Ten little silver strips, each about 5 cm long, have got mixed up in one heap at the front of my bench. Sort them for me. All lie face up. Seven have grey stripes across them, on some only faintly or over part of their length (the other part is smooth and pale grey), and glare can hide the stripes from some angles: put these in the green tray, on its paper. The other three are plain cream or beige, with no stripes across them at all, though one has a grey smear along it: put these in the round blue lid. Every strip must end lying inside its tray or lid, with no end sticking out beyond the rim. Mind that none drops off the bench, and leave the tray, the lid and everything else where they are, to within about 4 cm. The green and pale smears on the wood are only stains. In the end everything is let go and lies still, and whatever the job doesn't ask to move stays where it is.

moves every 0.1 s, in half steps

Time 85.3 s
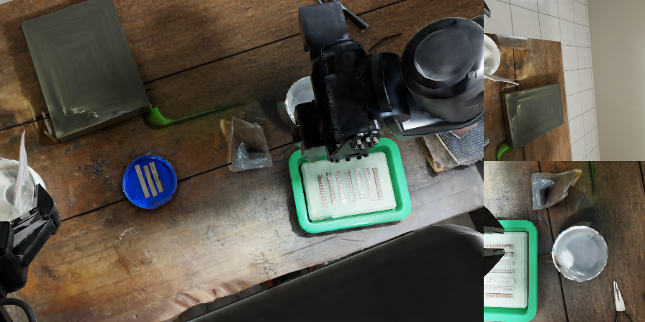C575 R527687302500600500599500514016e605595306 L432659285481558579598502522107e455653175

hold
hold
hold
hold
hold
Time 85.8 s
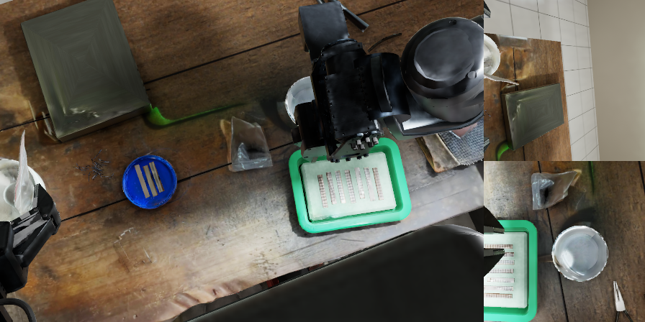C575 R527687302500600500599500514016e605595306 L432659285481558579598502522107e455653175

done
